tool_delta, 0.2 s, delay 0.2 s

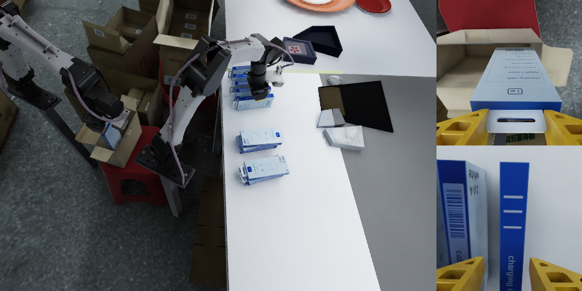R 213 784 674, 17 98 4, 21 0 -98, 34. L -353 802 514, -5 100 5, -27 3 -96, 40. Camera 865, 6 87 48, 100 -7 0

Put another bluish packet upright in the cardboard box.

R492504503499498500501 L500500500500500500495
